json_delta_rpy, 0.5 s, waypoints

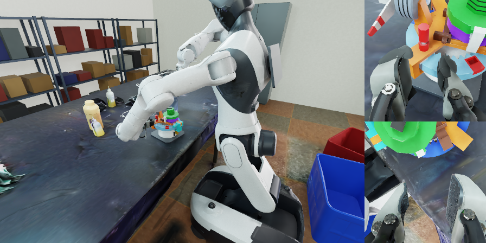R 348 44 277, 13 24 -96, 86 -51 -1, 41. L 408 236 162, 22 -95 -21, -97 -22 0, 25. Camera -279 985 684, 46 -75 -47, -85 -53 0

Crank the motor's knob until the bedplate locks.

{"right": {"position": {"x": 19.0, "y": 66.2, "z": 0.8}, "rotation": {"roll": -0.8, "pitch": 0.1, "yaw": 0.1}, "grip": 0.35}, "left": {"position": {"x": -24.6, "y": 65.7, "z": 56.4}, "rotation": {"roll": 0.8, "pitch": -0.4, "yaw": -0.5}}}
